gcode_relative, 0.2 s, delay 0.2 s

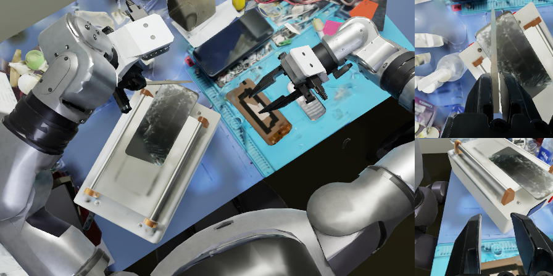R 215 -141 163, -13 89 -44, 99 15 1, 27. L 304 32 210, -1 -27 -96, -99 -11 4, 7. Camera 90 3 724, 17 -7 -98, -37 -93 0

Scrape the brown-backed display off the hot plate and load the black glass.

T1 G91 G1 X0.0 Y0.0 Z0.0 A0.0 B0.0 C0.0 S25.8
T2 G91 G1 X0.3 Y-0.1 Z0.4 A0.1 B-0.1 C-0.3 S0.0
